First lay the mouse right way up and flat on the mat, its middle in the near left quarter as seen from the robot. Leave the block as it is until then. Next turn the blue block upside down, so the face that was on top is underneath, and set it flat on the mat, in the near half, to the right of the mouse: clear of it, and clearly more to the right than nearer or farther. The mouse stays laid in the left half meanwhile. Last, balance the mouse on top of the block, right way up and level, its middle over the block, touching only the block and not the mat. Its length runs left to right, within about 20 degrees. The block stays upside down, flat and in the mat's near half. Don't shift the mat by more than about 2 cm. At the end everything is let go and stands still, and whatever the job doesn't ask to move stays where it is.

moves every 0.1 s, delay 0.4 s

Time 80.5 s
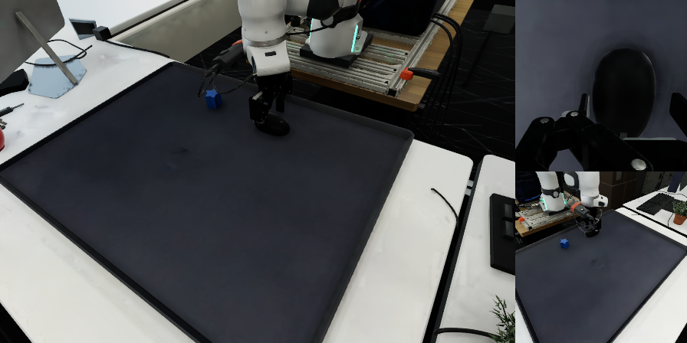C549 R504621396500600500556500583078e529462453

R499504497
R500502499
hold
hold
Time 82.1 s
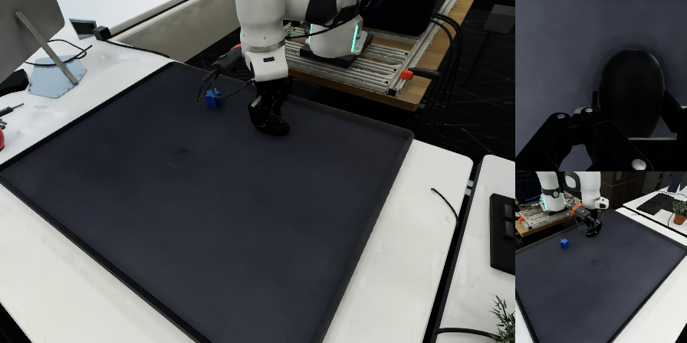C549 R503623394500600500556500583059e529463452

hold
R500485501
R499471501
R490456508
R482445517
R474453526
R470465532
R472478533
R474488531
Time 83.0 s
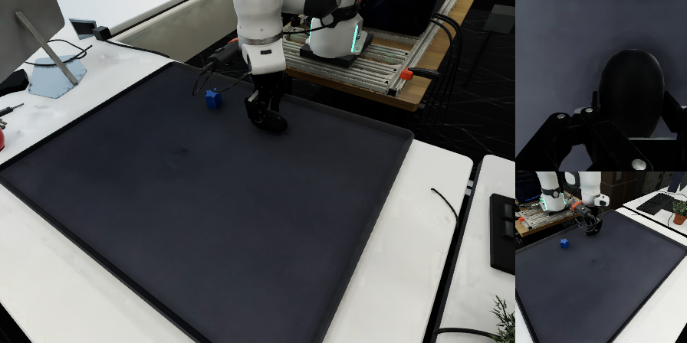C549 R499615394499600500557501582059e532460456

R478493526501499497490
R482495521501499497490
R486495516500499497490
R490495510500499497490
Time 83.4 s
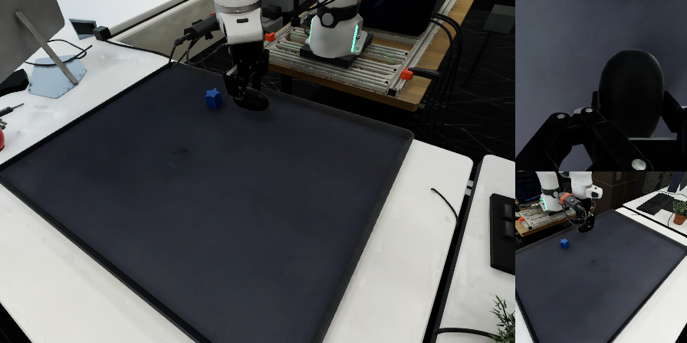C549 R488607402497600500557502582059e536457464

R492494507
R493494505
R494494505
R494494505
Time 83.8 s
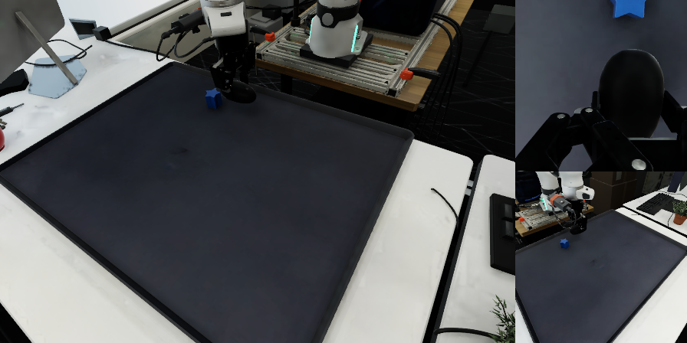C549 R482607409497600500557501582059e535456466

R494494505
R494494505
R495494503
R498495501
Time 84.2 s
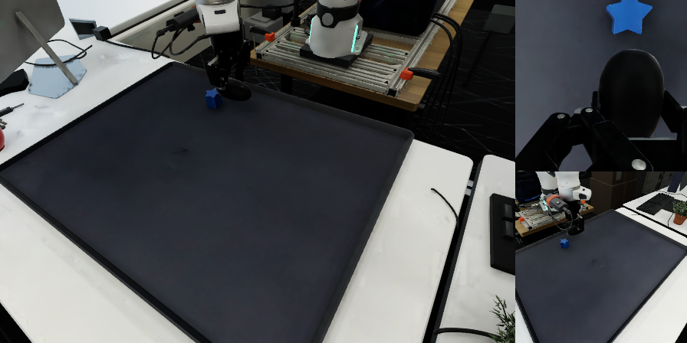C549 R479606410497600500556501583059e534456466

R500495500
R502496499500500497490
R502496499500500497490
R502496499500500497490
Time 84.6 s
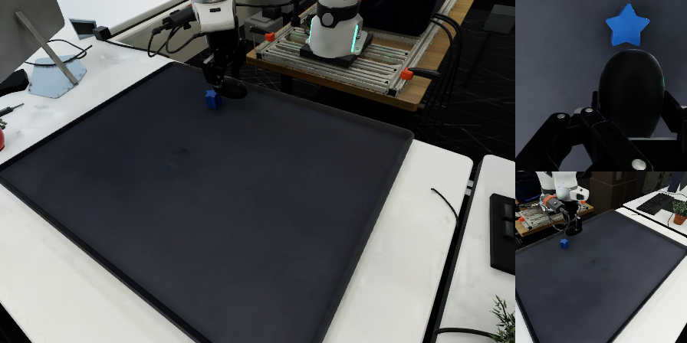C549 R477606412497600500556501583059e534456467

R501496499
R501496499
R501498499
hold
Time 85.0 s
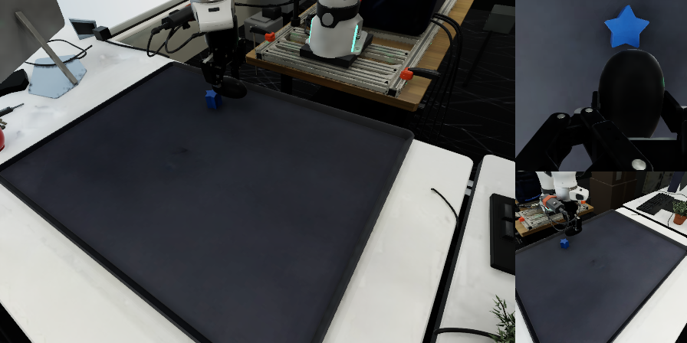C549 R477606412498600500557500582059e534456467

hold
hold
hold
R489503508
